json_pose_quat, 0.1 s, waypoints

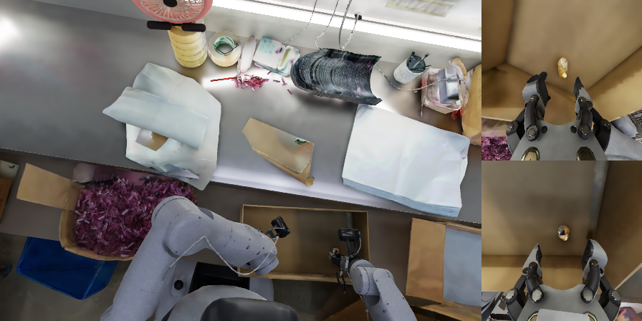R 232 -405 -73, 19 3 -98, 12 -99 -1, 81. L 230 -87 -70, 9 -9 -99, -75 -66 -1, 47. Camera 300 59 1071, 19 -3 -98, 16 -98 6
{"right": {"position": [0.232, -0.405, -0.073], "rotation": [0.011, -0.994, -0.057, -0.097], "gripper": 0.081}, "left": {"position": [0.230, -0.087, -0.070], "rotation": [0.023, 0.910, -0.410, 0.059], "gripper": 0.047}}

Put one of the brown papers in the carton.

{"right": {"position": [0.239, -0.409, -0.041], "rotation": [0.006, -0.993, -0.058, -0.106], "gripper": 0.104}, "left": {"position": [0.236, -0.089, -0.035], "rotation": [0.029, 0.910, -0.410, 0.064]}}
